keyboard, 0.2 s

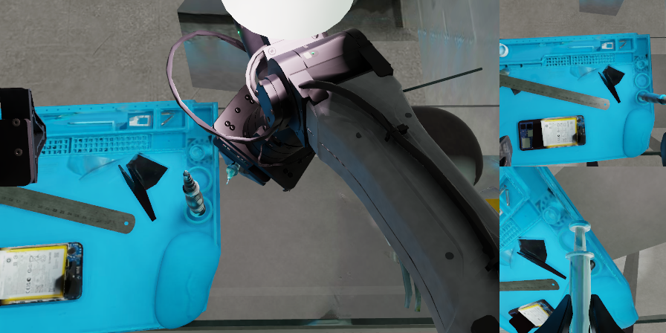R -13 578 218, -37 93 6, 77 34 -54, 13. L -224 399 173, 1 89 45, 100 -2 2, 98. Camera 700, 0 94 34, 100 0 0

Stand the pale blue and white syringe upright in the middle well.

R> a11 r2 w10 k6 e5 j3 x13
